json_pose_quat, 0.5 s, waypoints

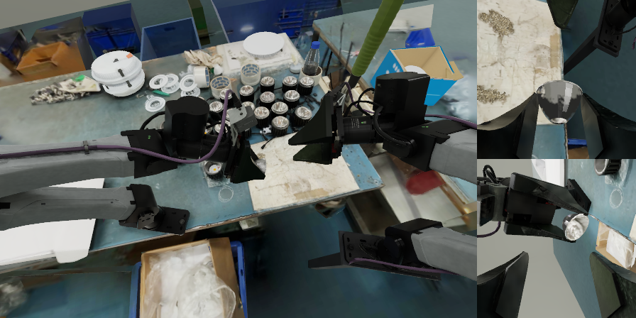R 162 -62 207, 3 97 -25, 8 -25 -96, 70. L 131 20 158, 17 -92 -36, -90 -29 32, 47. Camera -89 0 571, 49 15 -86, 16 -98 -8
{"right": {"position": [0.162, -0.062, 0.207], "rotation": [0.610, -0.791, -0.025, -0.035], "gripper": 0.070}, "left": {"position": [0.131, 0.020, 0.158], "rotation": [0.432, 0.718, -0.408, 0.362], "gripper": 0.047}}

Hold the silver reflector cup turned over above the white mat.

{"right": {"position": [0.121, -0.028, 0.228], "rotation": [0.704, -0.708, -0.031, 0.042]}, "left": {"position": [0.119, 0.027, 0.234], "rotation": [0.533, 0.471, -0.532, 0.459], "gripper": 0.041}}
